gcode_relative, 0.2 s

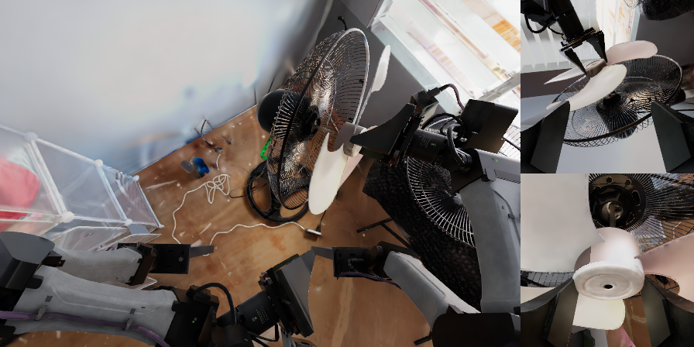R 266 -218 234, 50 79 -35, 6 -43 -90, 64. L 18 -82 241, 47 -86 -18, -12 14 -98, 87. Camera 57 -9 726, 27 2 -96, 2 -100 -2

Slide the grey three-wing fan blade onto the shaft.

T1 G91 G1 X2.9 Y3.7 Z-1.6 A-0.2 B-0.3 C0.0 S23.1
